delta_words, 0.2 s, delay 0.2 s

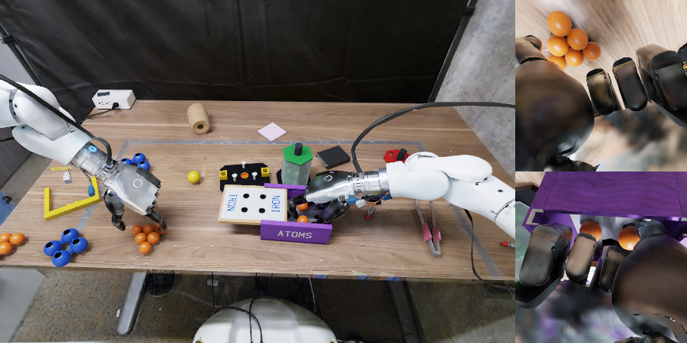R 113 587 377, -32 93 -17, 77 16 -61, 26, tips -21 -142 240, -21 -182 241, -3 -138 146, 20 -138 142, 36 -148 131. L -289 571 358, -17 98 -1, 98 17 7, 75, tips -38 125 232, -39 212 233, -6 148 137, 11 154 131, 27 162 117. Camera 631, -1 73 68, 100 1 0

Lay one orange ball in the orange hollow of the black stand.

R left 3 up 67 away 6 tipaway 1 cw 1 tipright 2 close 9t500500500 L right 0 tipaway 0 open 3t500500500i500500500r500500500
